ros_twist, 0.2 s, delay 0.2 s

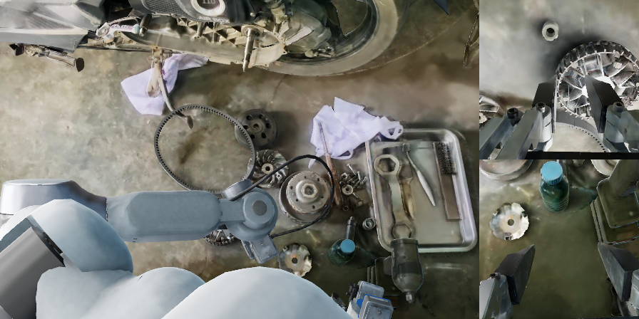R 290 -54 175, 41 22 -88, 47 -88 0, 60. L 261 231 59, 6 16 -98, -95 30 -1, 26. Camera 74 48 1208, 25 24 -94, 69 -73 0

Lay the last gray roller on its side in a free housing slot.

right_twist: {linear: {x: 0.000, y: 0.000, z: 0.000}, angular: {x: 0.00, y: 0.00, z: 0.00}}
right_gripper: {position: 0.060}
left_twist: {linear: {x: 0.005, y: -0.037, z: -0.022}, angular: {x: 0.25, y: -0.07, z: -0.03}}
left_gripper: {position: 0.027}
